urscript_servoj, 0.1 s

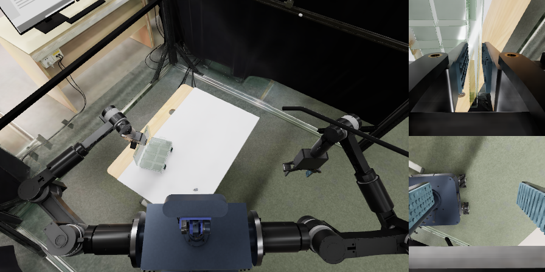R joints 30 4 -114 106 117 34, 275 -431 288, -1 1 -100, -4 -100 -1, 84. L joints -8 41 -94 100 -85 -31, 509 307 168, 32 6 -94, 23 96 14, 15. Camera -106 -17 1291, 50 -1 -87, -1 -100 1
servoj([0.5276, 0.0639, -1.9827, 1.8477, 2.0408, 0.5904]) # right
rq_move(0) # right
servoj([-0.1465, 0.7213, -1.6427, 1.7430, -1.4908, -0.5405]) # left
rq_move(211) # left

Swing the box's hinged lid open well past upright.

servoj([0.5280, 0.0553, -1.9917, 1.8484, 2.0408, 0.5916]) # right
servoj([-0.1406, 0.6215, -1.6321, 1.6493, -1.4292, -0.4477]) # left
rq_move(225) # left
